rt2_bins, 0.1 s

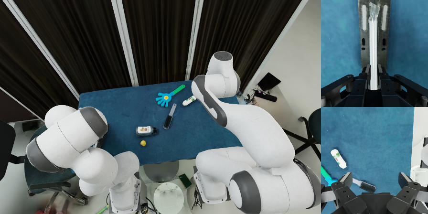R 327 -249 310, -1 -1 -100, -100 0 1, 85. L 268 419 57, 0 0 -100, -24 -97 0, 13. Camera -176 36 1155, 50 -3 -86, -10 -100 -2

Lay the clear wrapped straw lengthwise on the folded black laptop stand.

0 128 128 128 128 128 128 0 128 128 127 128 128 128 217
